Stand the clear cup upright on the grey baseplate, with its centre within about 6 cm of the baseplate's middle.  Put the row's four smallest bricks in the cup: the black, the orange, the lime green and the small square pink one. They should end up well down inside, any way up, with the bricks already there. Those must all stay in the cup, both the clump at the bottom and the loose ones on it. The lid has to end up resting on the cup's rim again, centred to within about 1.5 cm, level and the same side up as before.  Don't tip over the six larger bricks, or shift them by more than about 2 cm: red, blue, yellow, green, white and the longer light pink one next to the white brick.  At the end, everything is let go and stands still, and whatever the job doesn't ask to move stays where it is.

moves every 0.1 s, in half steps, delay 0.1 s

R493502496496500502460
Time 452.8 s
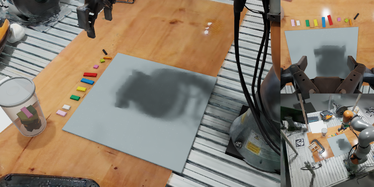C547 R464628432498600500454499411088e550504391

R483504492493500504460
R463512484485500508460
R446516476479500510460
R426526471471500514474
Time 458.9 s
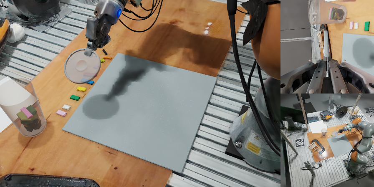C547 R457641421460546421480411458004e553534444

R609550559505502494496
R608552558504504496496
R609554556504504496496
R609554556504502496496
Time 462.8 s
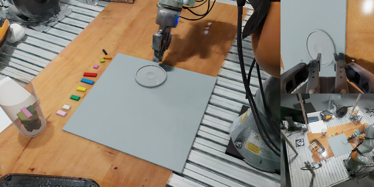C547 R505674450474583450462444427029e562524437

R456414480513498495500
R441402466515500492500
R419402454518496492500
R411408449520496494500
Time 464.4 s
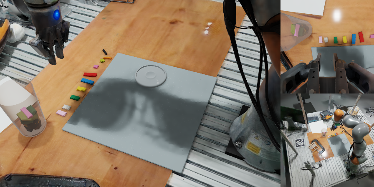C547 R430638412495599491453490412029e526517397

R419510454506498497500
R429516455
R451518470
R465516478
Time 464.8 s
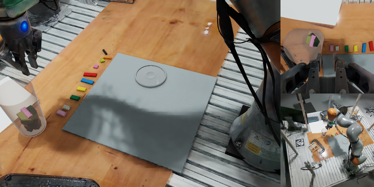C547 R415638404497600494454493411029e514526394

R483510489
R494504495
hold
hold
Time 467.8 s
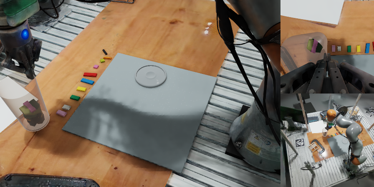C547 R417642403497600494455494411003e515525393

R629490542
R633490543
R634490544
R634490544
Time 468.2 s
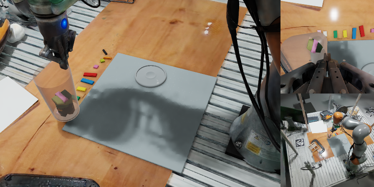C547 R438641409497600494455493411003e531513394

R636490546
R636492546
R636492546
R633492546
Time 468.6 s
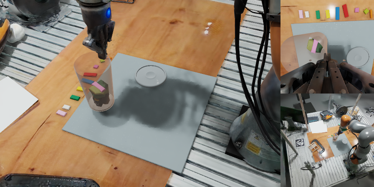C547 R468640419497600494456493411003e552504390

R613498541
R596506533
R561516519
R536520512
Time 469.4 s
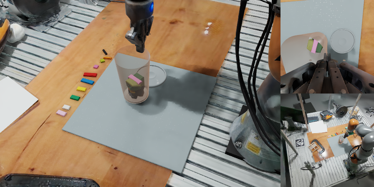C547 R492643427497600494454494411003e565500385

R503510503
R507518504
R510522501
R506522500
R503514500499500499519
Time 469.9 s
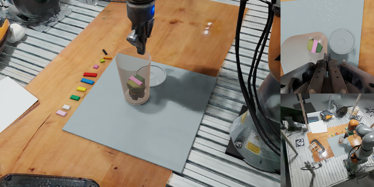C547 R493645427497600495454494411003e564500386

R504506498499500499519
R503502500500500500519
R501500501500500500508
hold
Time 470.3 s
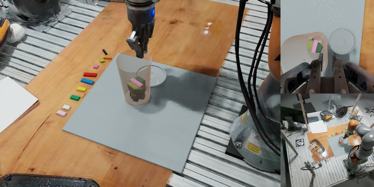C547 R493647427497600494454493411022e564500386

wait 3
R500488500500502500500
R500476500500504500500
R492456506501510501500
R485440508503516500500
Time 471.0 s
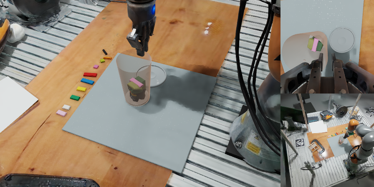C547 R494644427498600494452493413021e564500386

R455454524503516500500
R432476537503516500500
R417508556501522499500
R409526570501524499500
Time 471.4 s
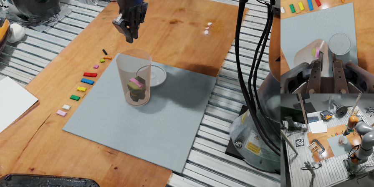C547 R484636433497600496440495420021e560501388

R423552584501524496500
R438570592501526496500
R446582595501526496500
R448584596501526496500
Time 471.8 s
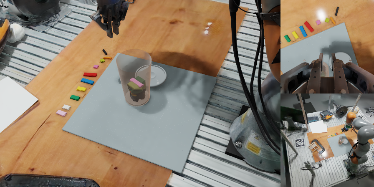C547 R469645451498600498426497433021e543510401

R450584596501526496500
R453582596500526497500
R464578576500522497500
R475576559501516499500
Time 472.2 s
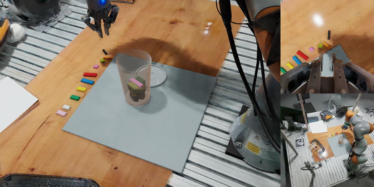C547 R459660470499600500415499448021e528523414

R485558527501508499500
R496544510
R499522501
R499508499
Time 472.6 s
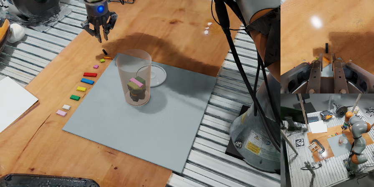C547 R456670476500600500412500452021e522531419

hold
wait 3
R499514499
R499524499
R500546494
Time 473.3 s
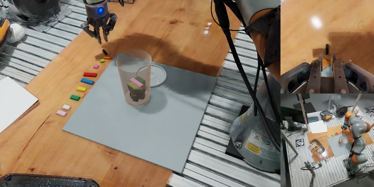C547 R456671476500600501412500452021e521532419

R501562493
R504556493
R505542494
R501526496
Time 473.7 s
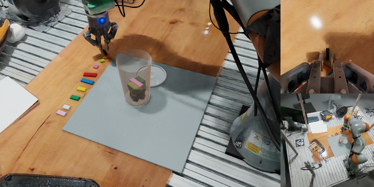C547 R455681476500600501412500452021e519536421

R501520496
R501512496
R501506496
hold
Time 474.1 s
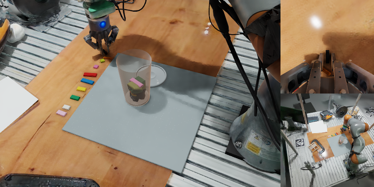C547 R456684476500600501412500452021e518538422

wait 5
R500498497
R500496497
R500496497497500500485
R500498497499502501485
R499500501500500500485
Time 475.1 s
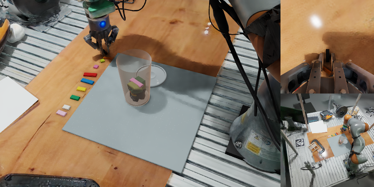C547 R456684476500600500412500453014e518537422

hold
R500486500500500500493
R500474497500500500493
R501444496500500500493
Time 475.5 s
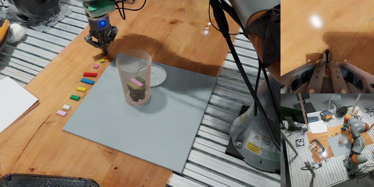C547 R456683476500600500412500453007e518537421

R501424493
R513414471
R527416445
R539410421
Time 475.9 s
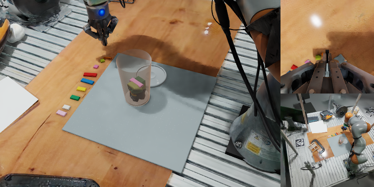C547 R458669471501600499412500453006e524528416

R544406412
R546404408
R546404408
R547408407
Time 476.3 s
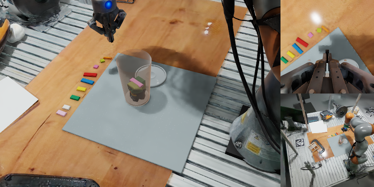C547 R468652454501600499412501453006e536513402

R548412402
R552440392
R556464385
R554488394
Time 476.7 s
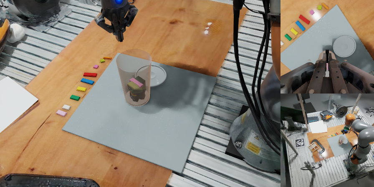C547 R478639434501600500411501454006e552503389

R546496408
R532500437
R520500458
R509500481
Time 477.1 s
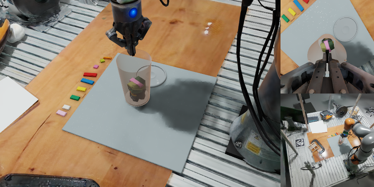C547 R486638418501600500412500453006e564499381

R504500493
hold
hold
R500510497
R500518497
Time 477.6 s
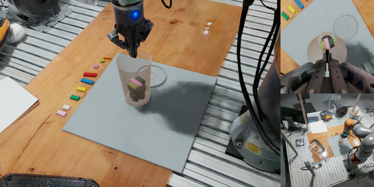C547 R487638417500600500412500453006e565499380

R503542497
R503560497
R508570494
R505570494
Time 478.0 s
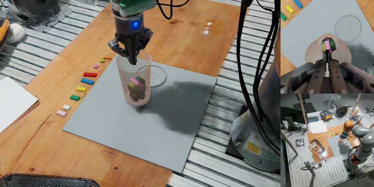C547 R486647417499600500412499453006e561500382

R505552494
R507534496
R503516497500500500514
R503506497500500500510
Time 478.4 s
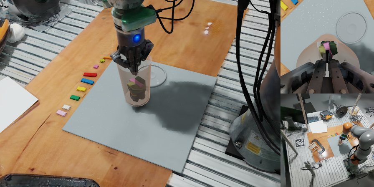C547 R487655417500600500412500453006e556501384

R501502499500500500510
hold
hold
hold
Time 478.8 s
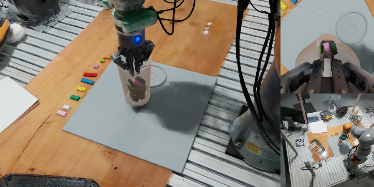C547 R487656416500600500412500453016e556501384

hold
hold
hold
R500490500
R500478500500504500500
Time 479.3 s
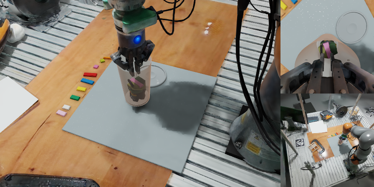C547 R487656416500600500412500453016e556501384

R499450501500512500500
R496428502500516500500
R488420510500516503500
R483422515502516504500
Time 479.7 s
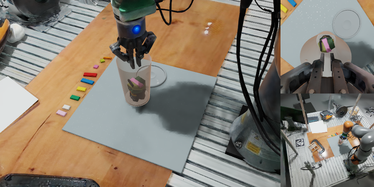C547 R488648416501600499409501459016e560500382

R471448536503518503500
R458472556501518501500
R444500579500522500500
R435514598500526500500
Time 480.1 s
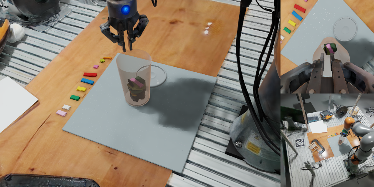C547 R481637424500600500404500472016e559501383

R436540599499528499515
R439560597499528499515
R446580589499528499514
R447588585499528499500
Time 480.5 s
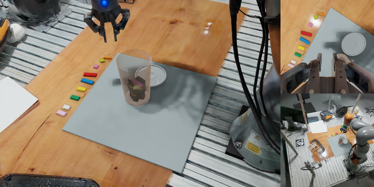C547 R467644442499600500400499492029e542508393

R451592581500528497500
R451590581500526497500
R464584562499520499500
R476578549499516499500
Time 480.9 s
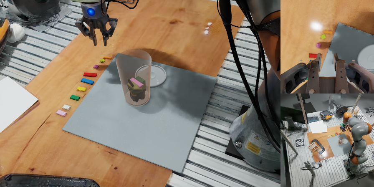C547 R456660458499600500401499510031e526520404

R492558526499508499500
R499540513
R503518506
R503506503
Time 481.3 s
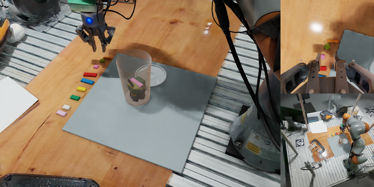C547 R454670462500600500401500515031e520527409

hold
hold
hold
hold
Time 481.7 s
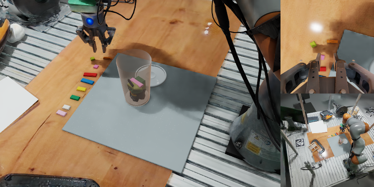C547 R454671462500600500401500515031e520527409

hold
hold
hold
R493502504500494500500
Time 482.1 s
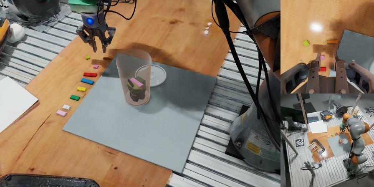C547 R454671462500600500401500515031e520527409

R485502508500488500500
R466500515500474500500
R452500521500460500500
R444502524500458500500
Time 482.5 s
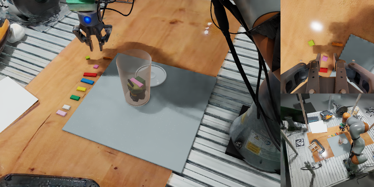C547 R450670465500600500400500500031e518530412

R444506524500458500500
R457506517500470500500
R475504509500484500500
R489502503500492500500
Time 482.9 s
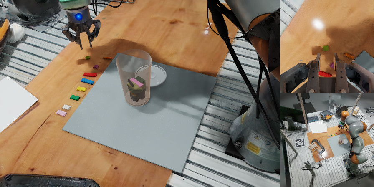C547 R441671469500600500403500474031e514537416

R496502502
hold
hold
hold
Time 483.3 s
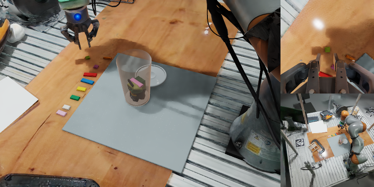C547 R440671469500600500404500472031e513539417

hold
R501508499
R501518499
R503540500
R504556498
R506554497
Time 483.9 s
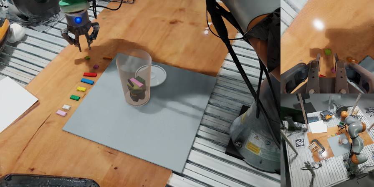C547 R439676470499600500404499472031e512540418

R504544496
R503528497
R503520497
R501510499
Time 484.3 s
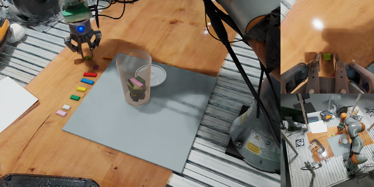C547 R440683469500600500404500472031e510543419

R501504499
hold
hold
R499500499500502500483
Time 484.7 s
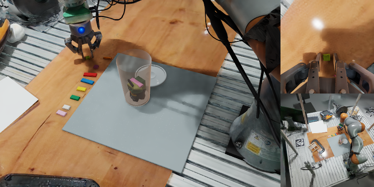C547 R440684469500600500404500472031e510544419

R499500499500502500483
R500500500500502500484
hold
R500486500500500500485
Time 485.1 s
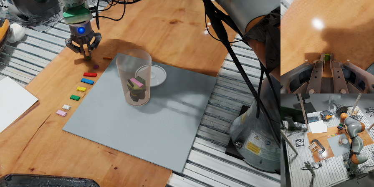C547 R440684469500600500404500473015e510544419

R500474500500500500485
R501442499500500500485
R504420496
R520410473
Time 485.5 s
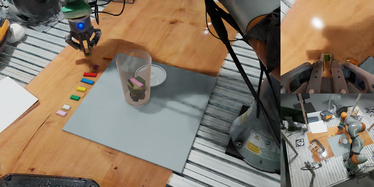C547 R441677468501600499404500473015e513540417

R544416448
R562412426
R567406420
R570402417
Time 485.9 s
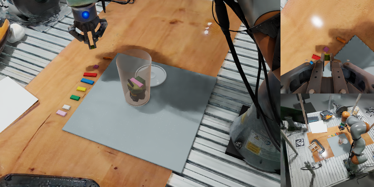C547 R451661457501600499404500473015e523525408

R570404417
R573408417
R574412416
R579438407
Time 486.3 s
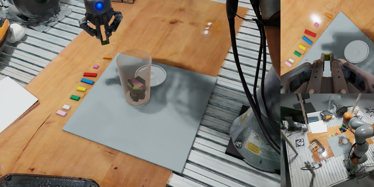C547 R466644440501600499404500473015e541509395

R583462400
R579484404
R568494419
R547500445
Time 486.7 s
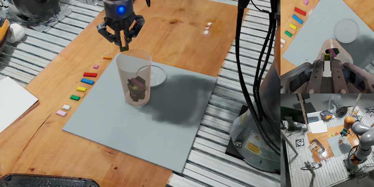C547 R482638422500600499404500473015e559501383

R529500464
R512498484
R504498493
hold
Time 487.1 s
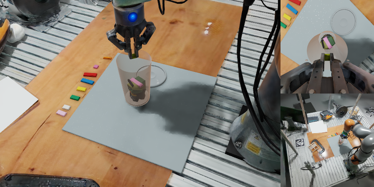C547 R487638416500600499404500473015e565499379

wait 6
R500510500
R500518500
R503540500
R504558498
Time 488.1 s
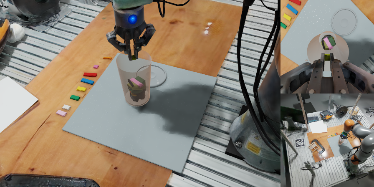C547 R487640416499600500404499473014e565499379

R507566496
R507566496
R506550497
R507534496
